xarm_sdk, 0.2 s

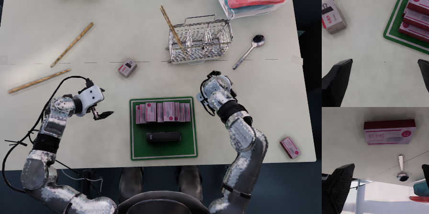R 397 -232 73, 32 -45 -84, 83 56 2, 79. L 333 180 88, 29 -64 -71, -91 -41 0, 78. Camera 149 7 863, 21 -1 -98, -1 -100 1
right.set_servo_cartesian([396.7, -232.4, 73.0, 178.9, 33.3, 123.4])
right.set_gripper_position(818)
left.set_servo_cartesian([332.7, 179.6, 88.4, -179.9, -44.9, -66.0])
left.set_gripper_position(810)

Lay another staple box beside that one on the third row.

right.set_servo_cartesian([401.4, -240.6, 72.0, 179.2, 34.5, 124.5])
right.set_gripper_position(821)
left.set_servo_cartesian([332.7, 179.6, 88.5, -179.9, -44.9, -66.0])
left.set_gripper_position(820)
